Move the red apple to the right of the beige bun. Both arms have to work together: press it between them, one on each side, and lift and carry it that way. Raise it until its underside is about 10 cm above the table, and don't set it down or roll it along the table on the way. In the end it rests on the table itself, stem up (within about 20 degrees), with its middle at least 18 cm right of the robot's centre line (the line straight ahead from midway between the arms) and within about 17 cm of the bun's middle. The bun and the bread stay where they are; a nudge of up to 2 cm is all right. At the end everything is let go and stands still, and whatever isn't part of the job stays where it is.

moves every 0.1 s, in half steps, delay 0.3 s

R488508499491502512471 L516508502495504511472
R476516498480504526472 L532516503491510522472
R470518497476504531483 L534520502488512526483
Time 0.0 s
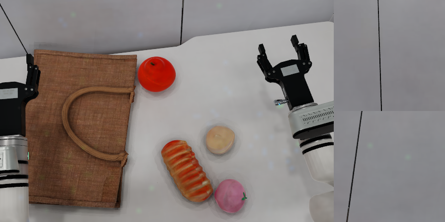C563 R558646364478489597597485520062e591610260 L430632345491477597600502510062e448606241

R472516497476504531500 L526518502488510526500e448484486
R470518497476504531500 L524518502490510526500
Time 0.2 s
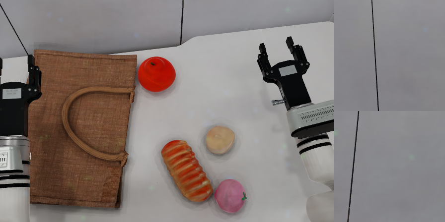C563 R556647364480493598598491520044e592610260 L433634346495478597599508507045e446606241

R470516497478504534500 L531522501489510528500
R470518497476504531500 L534524504488510526500
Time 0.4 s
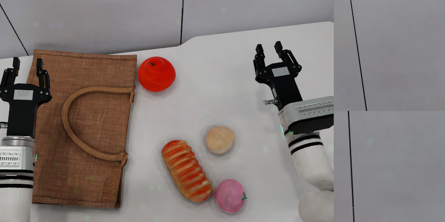C563 R553649364482499598598504518035e594610260 L437636346501482598598517503035e441605240

R468518497476504531500 L530522503488512524500
R466516496476504531500 L530522503490512526500
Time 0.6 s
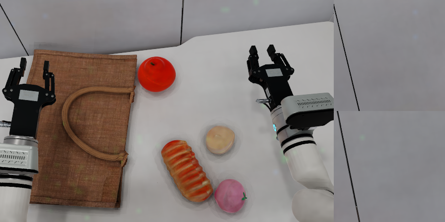C563 R550651364483505598597517516034e595610259 L441638347506486599596528498035e438603239

R468518497476504531500 L530522505490510526500
R466516496478504534500e495496513 L536522506490512526500e481490493
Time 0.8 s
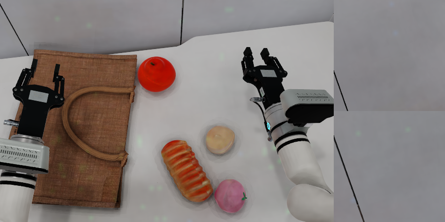C563 R547653363484512598595529512034e595610259 L445640347511492599593536493035e435602239

R466516496478506532500e494494515 L533522508490512526500e481490492
R463512500479504528500 L530530503487510528500
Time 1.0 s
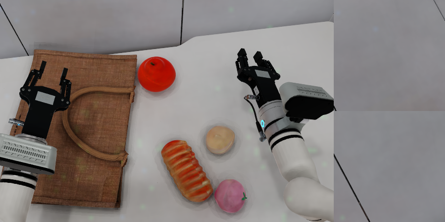C563 R545654363484517597592537508034e595610258 L447642347514496599590543489035e433600239

R466514498477504529500 L530528503488510526500
R464514498478502532500 L530526505488510524500
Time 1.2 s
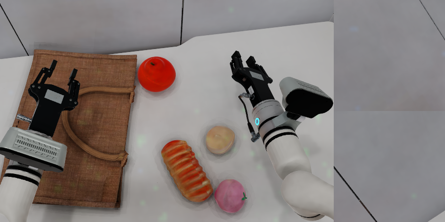C563 R541657363484526595585552501034e594610259 L452645348520502598583553482035e431599238

R464512498478504532500 L531524507490512526500
R467514499476504531500 L533524510490512526500
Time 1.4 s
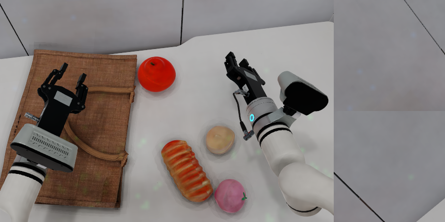C563 R538659362483532593580560494034e593610260 L456649348523509597576560477035e429598238

R464512498478504532500e501486523 L531524509490510526500
R467514499479504530500e500484525 L533526510490510524500
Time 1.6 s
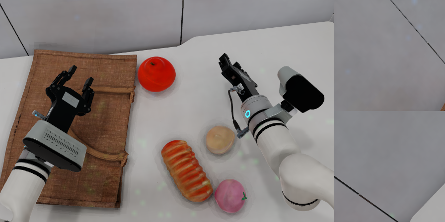C563 R535661362480537591572568488034e593609261 L459652349526515595569566471035e428596239

R469514501479502528500 L533528510488510524500
R471514501479504530500 L533526510488512524500
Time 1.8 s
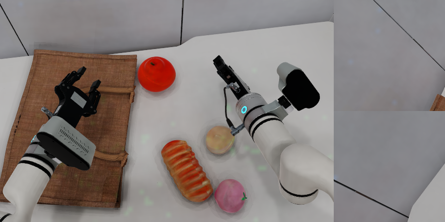C563 R531663362477543587563575480034e593609263 L462655349528522594561572466035e427595240

R471514499479504530500 L535526508488512524500
R471514499479504530500 L532528512490510526500
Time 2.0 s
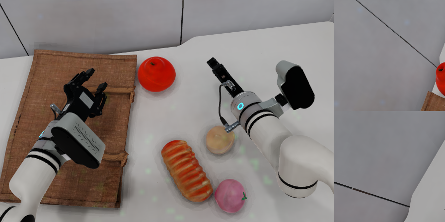C563 R527665361473547584554580472034e592607265 L466658350528528592552576461035e427594242

R473514502479506530500 L539532509488510524500
R475512502480504526500 L539532507489510520500
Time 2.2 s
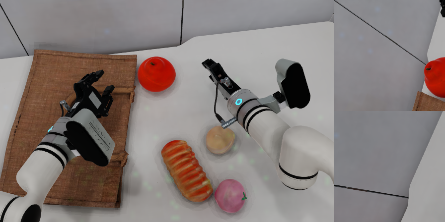C563 R524666361469551580544583465034e592606266 L469661351529535589543578455035e428594243

R477510501482502523500e499484522 L536526504490508514500
R483508502488502518500 L528522504491508512500
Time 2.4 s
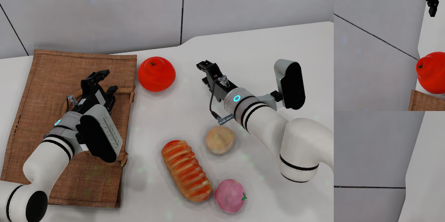C563 R521668360464554576533584457034e592605268 L471664352528541587532581451035e430594244

R493504503494502507500 L518512502493502504500e514508501
R494504501494502507500 L513506505497502505500e509496512
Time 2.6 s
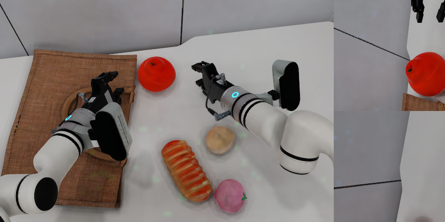C563 R519669360461555573526583451034e591605269 L474666353528545585526581448035e432595245

R490504500493502511500 L514512501495502505500
R492506500493500511500 L510506509498502508500
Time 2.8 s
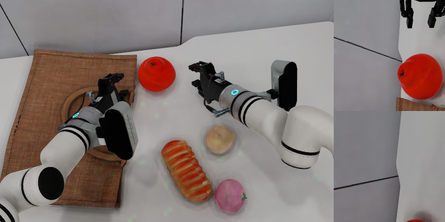C563 R517670360457556571520582447034e591603271 L477669354528550582519581445035e434596246

R492506500494500509500 L503498513500500508500
R491504502494502507500 L508504508498504508500
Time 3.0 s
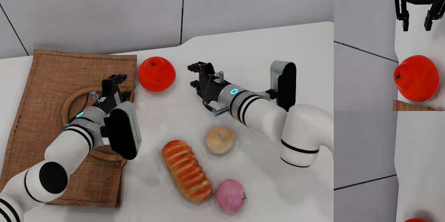C563 R516671360456557570517581444034e591603271 L479671353528552581517580443035e435595248

R492504500494502509500 L509502512498504508500
R492504498494500507500 L506504508499502506500
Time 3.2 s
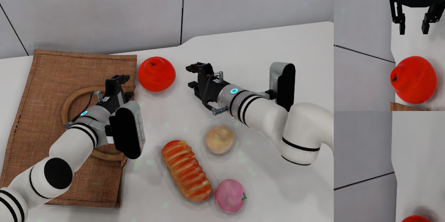C563 R515671360454557568513581442034e590603272 L479672354527553580514580442035e436594251

L507496506
hold
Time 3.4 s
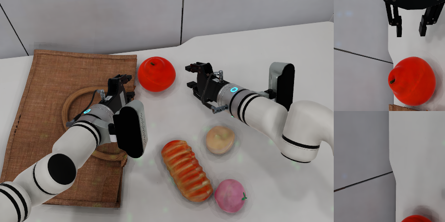C563 R514672360454557568511580441034e590602272 L480672354527554580512580441035e436592253

hold
hold
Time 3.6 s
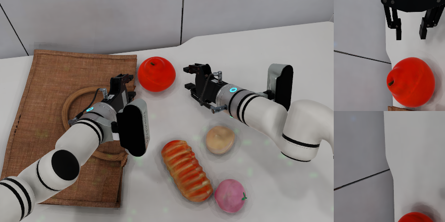C563 R513672360452557567509579439034e590602273 L481673355526556579510580441035e437591255

R492516515499506504500 L503508521496500509500
R483532527496512507500 L504514542490502516500
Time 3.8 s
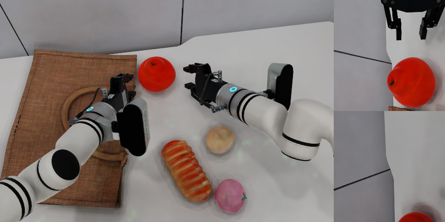C563 R513672360452557567509579439034e589602273 L481673355526556579510580441035e438591256

R474540523492514506500 L518506554493502513500
R473534518493514504500 L523512542497502512500
R481522510495508503500 L525516518496504507500
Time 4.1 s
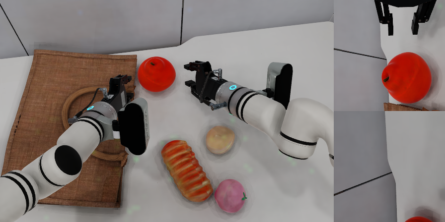C563 R513674363453556568506579439034e586603273 L479675357523560577506578438035e441589259

R484518500496504501500 L523518505495502503500
R488514507 L513516507
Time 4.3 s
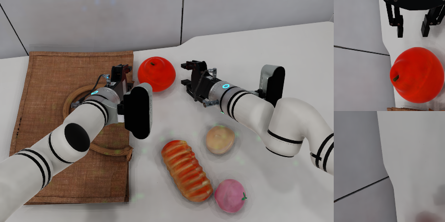C563 R511677366456557569501578437034e578603272 L479675363519562576502578437035e448588263

R478508499 L523514499
R474504490 L529514492
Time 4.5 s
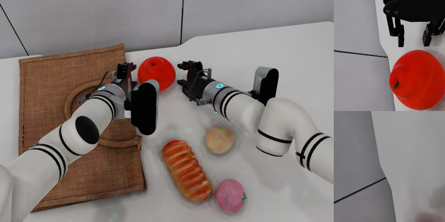C563 R510679367457558570499577436034e571603272 L481677365519563575500577436035e454589263

R481500493 L521506497
R483498494 L519502496
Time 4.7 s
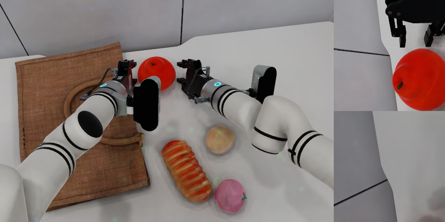C563 R509680368458558570499577436034e567601272 L482678366518563575500577436035e457591263

R479496491500498502500 L522502495499504498500
R477494493 L526500496
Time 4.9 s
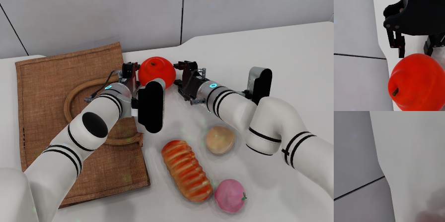C563 R507681368458558570499576435034e564601272 L484679366518564575500576435035e460592262

R473492492501496502500 L530500495
R473490494501494504500 L530502495
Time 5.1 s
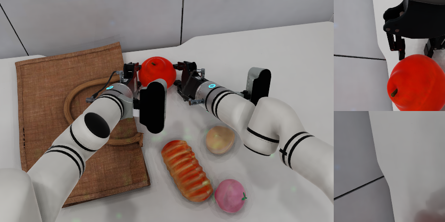C563 R507681368459559570499576435034e563601272 L484679365518564575499576435035e460592262

R473490494501496504500 L528502494499504496500
R477488495501494502500 L529500492499506496500
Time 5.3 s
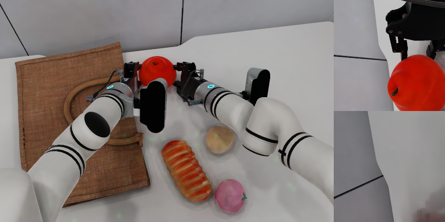C563 R507681367459559570499576435034e563601272 L484679366517564575499576436035e461592262

R475490492501496504500 L529504490497506495500
R476488496503494503500 L529502492497504495500
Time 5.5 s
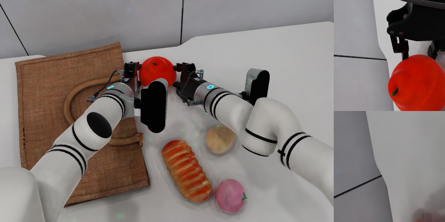C563 R507681367459559569499576435034e563601272 L484678366517563575499577436035e461592262

R475490494501496504500 L529502492
R473490494501496504500 L526502494
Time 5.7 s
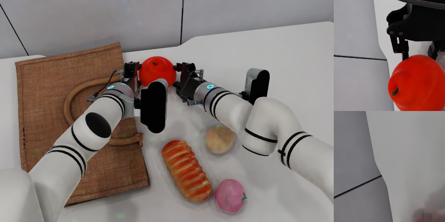C563 R507681367459559569499575434035e563601272 L484679366517563575499577436035e461592262

R475490494501494504500 L528500494499504496500
R475490494501494504500 L526502494499504496500
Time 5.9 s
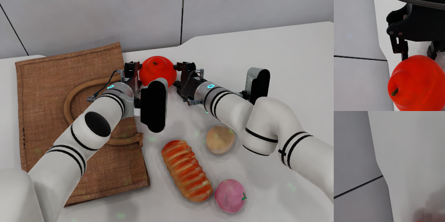C563 R507681367459559569499576435035e563601272 L485679366518564575500576436035e461592262

R475490494503494503500 L529502492499506496500
R475490494503496503500 L529502492499506498500
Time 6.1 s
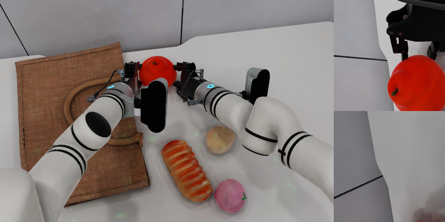C563 R507681367459559569499575434035e563601272 L484678366517563575500577436035e461592262

R473492492501496504500 L527504490497504497500
R475492492501496504500 L529504492497504495500
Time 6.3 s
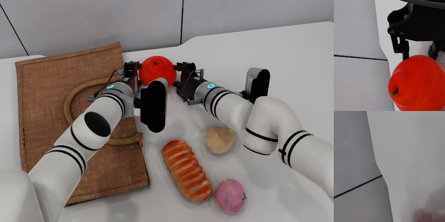C563 R507681367459559569499576435035e563600272 L484678366518563576500577436035e461593262

R475490494501496504500 L528500494499504496500
R475490494501496504500 L529502492
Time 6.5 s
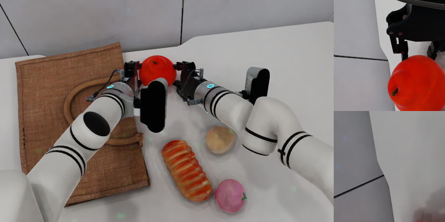C563 R507681367459559569499576435035e563601272 L484679366518563575500577436035e461593262

R475490494501494504500 L529502492499506498500
R475490494501494504500 L529502492499506498500
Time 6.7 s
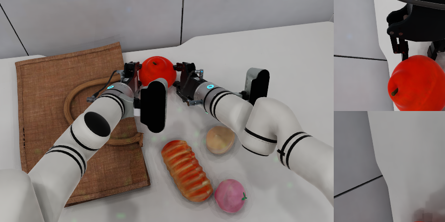C563 R506681367459559569499576435035e563601272 L484679366518563575500577436035e461593262

R477488495503494503500 L529502492499504496500
R477488495503496503500 L529502492499504496500
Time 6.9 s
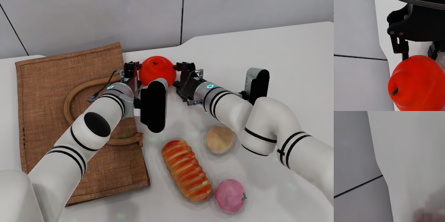C563 R506681367459559569499576435035e563600272 L484679366517563576500577436035e461593262

R477490495 L529502492497506495500
R475492492501496504500 L529502492497506497500
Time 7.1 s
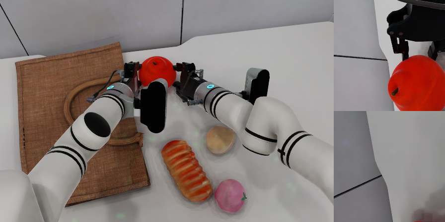C563 R506681367459559569499576435035e563600272 L484679366517563576500577436035e461593262

R475492492501496504500 L529502492499504498500
R475490494501496504500 L526500494
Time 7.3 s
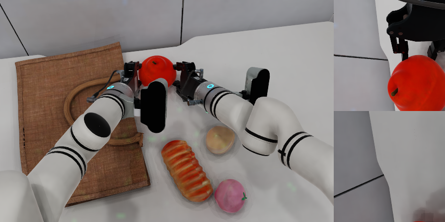C563 R507681367459559570499576435035e563601272 L484678366518563576500577436035e461593262

R475490494501494504500 L526502494497504495500
R475490494501494504500 L526502494497504495500
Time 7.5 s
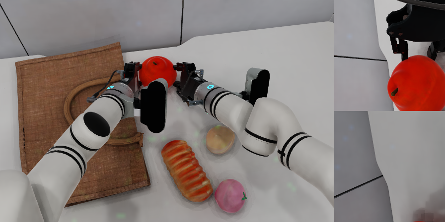C563 R507681367459559570499576435035e563601272 L485679366518563575500577436035e461593262

R475488494501494502500 L528500494499506496500
R477490495 L529500492499506498500
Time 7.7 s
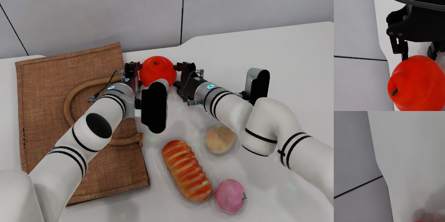C563 R507681367459559569499576435035e563601272 L485679366517563576500577436035e461593262

R477490495503496503500 L529502492497504495500
R477490495503496505500 L530500495499504496500
